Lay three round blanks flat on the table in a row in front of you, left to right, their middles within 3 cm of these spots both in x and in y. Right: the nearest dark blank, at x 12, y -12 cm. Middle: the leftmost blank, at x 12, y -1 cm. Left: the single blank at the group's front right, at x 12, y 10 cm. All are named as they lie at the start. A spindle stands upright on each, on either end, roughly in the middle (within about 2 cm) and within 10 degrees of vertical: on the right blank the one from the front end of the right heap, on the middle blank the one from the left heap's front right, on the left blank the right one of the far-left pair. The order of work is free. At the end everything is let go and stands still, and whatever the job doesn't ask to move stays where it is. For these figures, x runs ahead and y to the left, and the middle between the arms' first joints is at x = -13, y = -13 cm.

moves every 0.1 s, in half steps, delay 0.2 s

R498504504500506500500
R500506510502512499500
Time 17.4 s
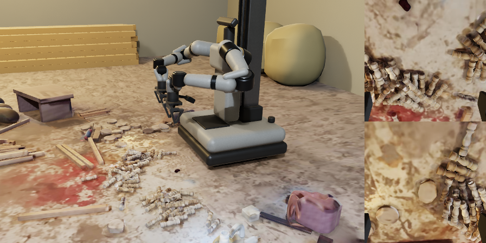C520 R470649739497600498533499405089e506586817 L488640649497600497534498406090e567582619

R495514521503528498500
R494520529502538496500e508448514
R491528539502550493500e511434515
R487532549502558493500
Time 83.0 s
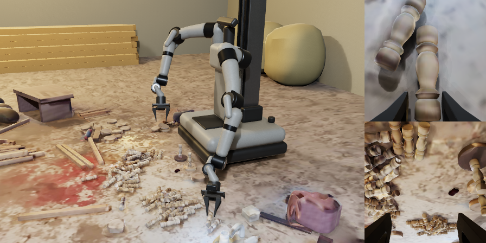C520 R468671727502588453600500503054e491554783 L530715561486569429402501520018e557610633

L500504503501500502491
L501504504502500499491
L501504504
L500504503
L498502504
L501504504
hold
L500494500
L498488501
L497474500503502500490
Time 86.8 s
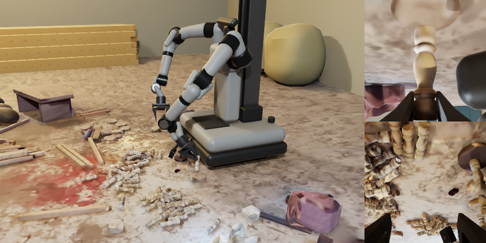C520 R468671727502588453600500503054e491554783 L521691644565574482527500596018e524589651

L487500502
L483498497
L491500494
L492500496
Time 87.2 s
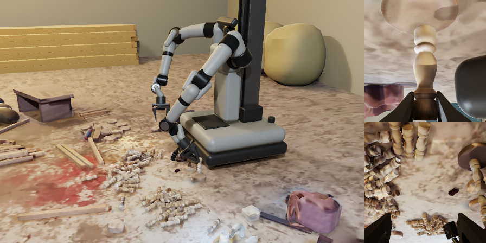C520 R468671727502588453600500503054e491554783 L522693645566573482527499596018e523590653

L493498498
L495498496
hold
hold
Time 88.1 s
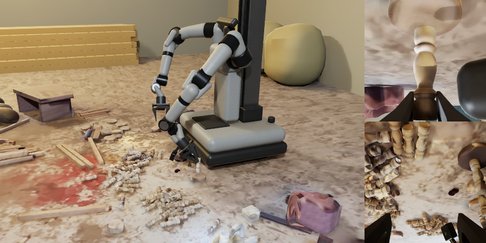C520 R468671727502588453600500503054e491554783 L520693643565574482526501596018e522590654

L509520509e490510524
L503514508
L501510509
L506508505
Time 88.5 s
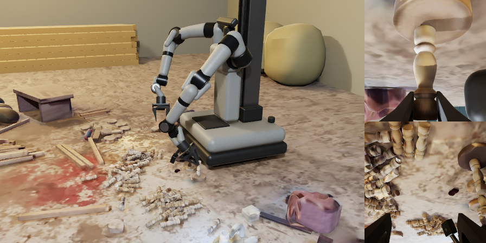C520 R468671727502588453600500503054e491554783 L520696643564574482526501596018e521591656

L510508503
L508506504
L505504504
L506504505
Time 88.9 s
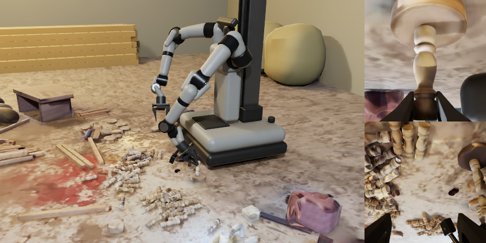C520 R468671727502588453600500503054e491554783 L521697643564574482526500597018e521592657

L508504504
L507502502
L504502502
hold
hold
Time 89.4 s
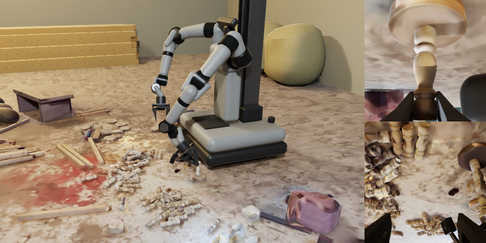C520 R468671727502588453600500503054e491554783 L521697644565574482526500597018e521592657

hold
L500500500498500501538
L500500500497500500538
L500500500499500498529
L500500500500500500508
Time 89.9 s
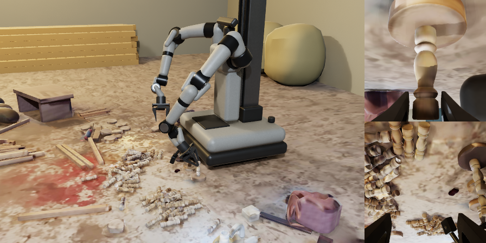C520 R468671727502588453600500503054e491554783 L521698644565574482526501596047e521592657

L500498497
L499498496
hold
hold
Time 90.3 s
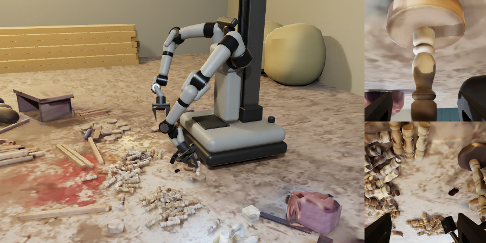C520 R468671727502588453600500503054e491554783 L521698644565574482527501596055e521592657

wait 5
L497494502
L494488505
L486480505
L482474503
L474466504
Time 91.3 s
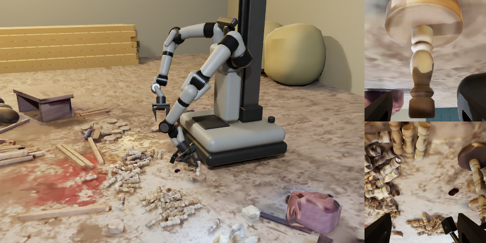C520 R468671727502588453600500503054e491554783 L521696644565574482527501596055e521591657

L469460508e483470517
L449436508502500506500e483444510
L430418506505500514500
L420412496506500525500
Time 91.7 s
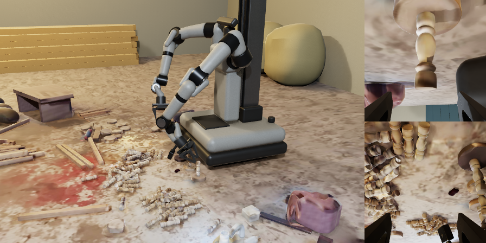C520 R468671727502588453600500503054e491554783 L516688645565574482527501596055e520584657

L428416483507498530500
L447440482506498525500
L462460488503498518500
L484484499501500509500
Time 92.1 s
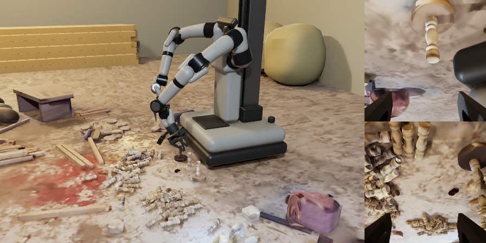C520 R468671727502588453600500503054e491554783 L502673644551585485527501596055e520570654

L494496505
L495498504
L494498499
L494498499
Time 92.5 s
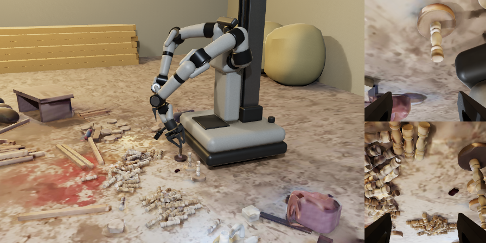C520 R468671727502588453600500503054e491554783 L501671644549586486527500596055e521566653

L496498501
L496500501
hold
hold
hold
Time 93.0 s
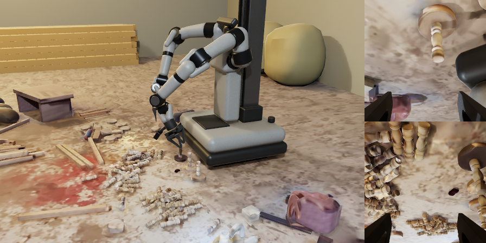C520 R468671727502588453600500503054e491554783 L500671644548586486527501596055e521566653

hold
hold
hold
hold
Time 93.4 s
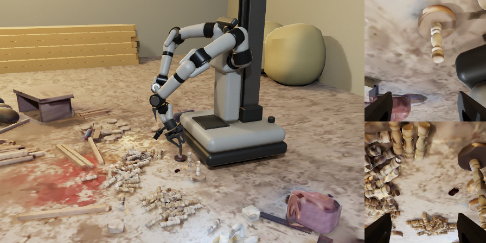C520 R468671727502588453600500503054e491554783 L500671644548587486527501596055e521566653

hold
hold
hold
hold
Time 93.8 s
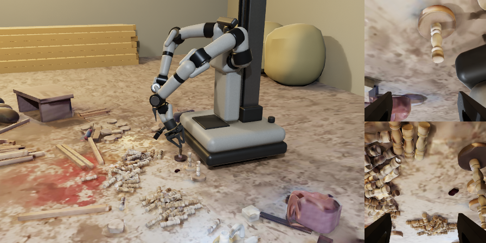C520 R468671727502588453600500503054e491554783 L500671644548587486527501596055e521566653

hold
hold
hold
hold
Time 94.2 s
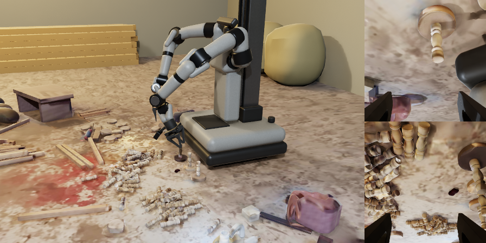C520 R468671727502588453600500503054e491554783 L500671644548587486527501596055e521566653

done
